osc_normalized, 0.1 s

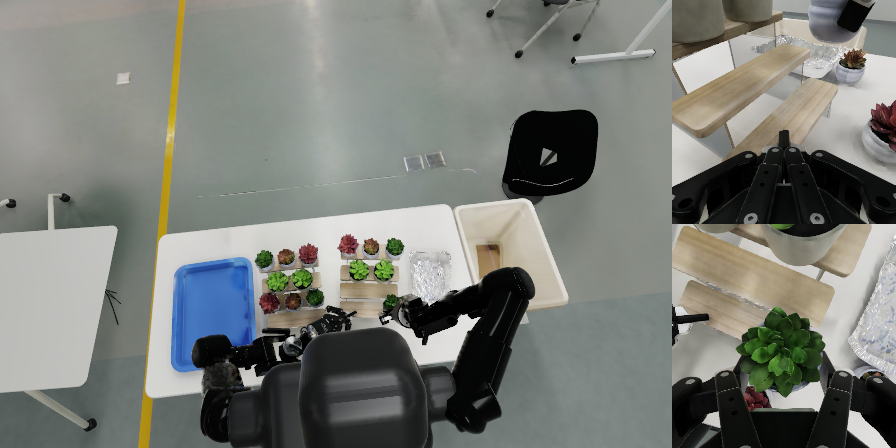R 264 -174 154, 30 13 -94, 33 -94 -2, 61. L 269 -45 68, 45 -79 -41, -87 -49 0, 0. Camera 24 4 1356, 41 0 -91, -4 -100 -1

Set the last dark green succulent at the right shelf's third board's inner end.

[0.019, 0.093, -0.004, 0.002, 0.005, -0.003, -0.10, 0.000, -0.009, 0.011, -0.010, -0.004, -0.002, 1.00]
